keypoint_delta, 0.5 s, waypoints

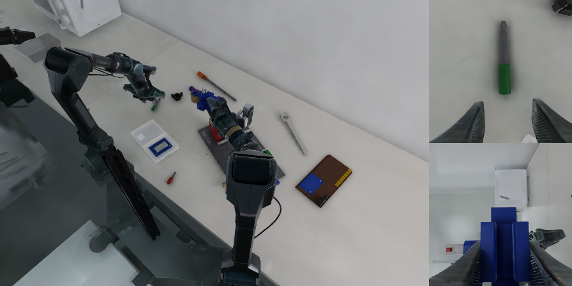R -12 684 645, -51 1 86, 1 100 -1, 34. L -266 836 817, 8 97 24, 96 -1 -27, 41. Camera 907, 0 81 58, 100 0 0

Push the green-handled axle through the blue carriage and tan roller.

R500500500500534500499466500 L505554517492500502507500497
